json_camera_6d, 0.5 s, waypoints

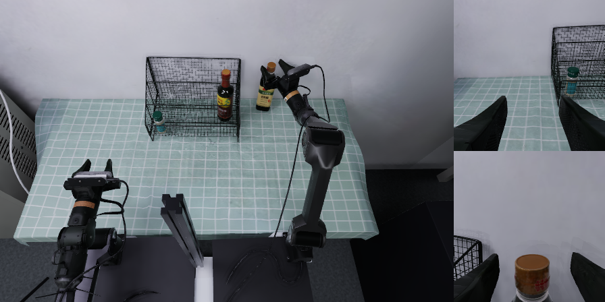R 170 -316 1001, -45 -84 30, 89 -38 24, 73. L -373 38 783, -7 -76 64, 99 -1 10, 52. Camera 937, 2 -51 -86
{"right": {"position": [0.170, -0.316, 1.001], "rotation": [0.087, -0.379, -0.921, 0.891, -0.385, 0.242], "gripper": 0.073}, "left": {"position": [-0.373, 0.038, 0.783], "rotation": [0.072, -0.645, -0.761, 0.995, -0.007, 0.101], "gripper": 0.052}}

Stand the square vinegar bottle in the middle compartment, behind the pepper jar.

{"right": {"position": [0.170, -0.316, 1.004], "rotation": [0.088, -0.394, -0.915, 0.895, -0.371, 0.246], "gripper": 0.015}, "left": {"position": [-0.373, 0.038, 0.782], "rotation": [0.072, -0.645, -0.761, 0.995, -0.007, 0.101], "gripper": 0.053}}
